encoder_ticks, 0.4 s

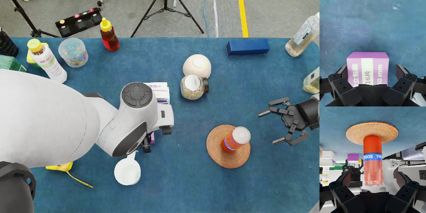R joints -7 34 -31 -118 42 77 -35, 358 -341 121, -30 88 -36, -95 -32 3, 85. L joints -11 11 -16 -155 9 164 1, 351 46 36, 0 -1 -100, -99 -13 0, 85. Camera 134 -4 831, 38 1 -93, 3 -100 0
1971,2430,1699,706,2521,2919,1650,85,1922,2169,1861,290,2147,3919,2062,85

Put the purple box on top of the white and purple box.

1971,2430,1699,706,2521,2919,1650,85,1912,2187,1878,306,2185,3922,2040,45
